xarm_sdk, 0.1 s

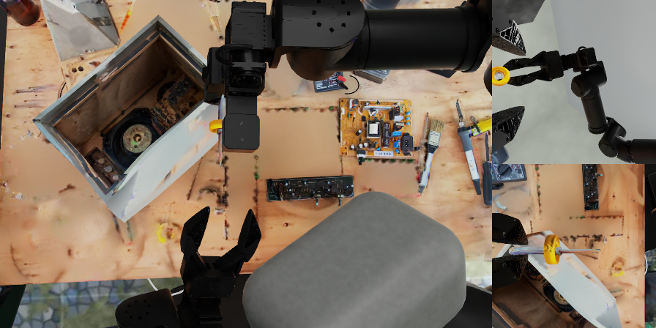R 423 3 290, 5 16 -99, 35 92 16, 12. L 247 56 292, 61 -53 58, -33 -84 -42, 70. Camera 154 64 1204, 17 -6 -98, -35 -94 0
right.set_servo_cartesian([422.8, 3.3, 290.3, 170.5, -0.6, 159.0])
right.set_gripper_position(112)
left.set_servo_cartesian([247.1, 56.2, 292.4, -36.1, -43.9, -174.4])
left.set_gripper_position(642)

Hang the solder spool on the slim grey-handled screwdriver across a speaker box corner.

right.set_servo_cartesian([454.2, 6.3, 292.4, 170.3, -0.7, 158.5])
right.set_gripper_position(0)
left.set_servo_cartesian([233.6, 62.3, 293.4, -36.2, -44.2, -174.2])
